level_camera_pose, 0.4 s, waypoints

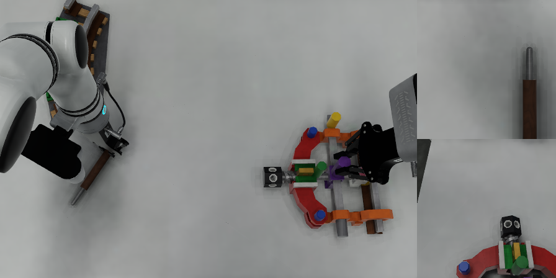R 205 688 222, -52 85 0, -1 -1 100, 18. L -171 775 277, 1 100 1, -86 0 50, 12. Camera 790, 0 93 35, 100 0 0
R551672305448585500499499600018 L457694319501600501414500550012

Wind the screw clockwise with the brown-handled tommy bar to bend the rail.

R552672305449586499498500600000 L460688319507600502414505551000
